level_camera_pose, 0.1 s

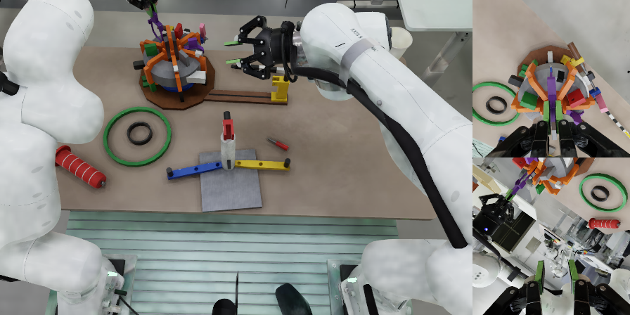R -1 681 600, -85 46 25, 10 61 -78, 31. L -231 788 846, 0 100 0, 73 0 68, 10. Camera 1036, 1 90 44, 100 -1 0
R500670400415546525510561422031 L442697461500600500573500568010

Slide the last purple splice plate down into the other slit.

L442700461500600500573500568000
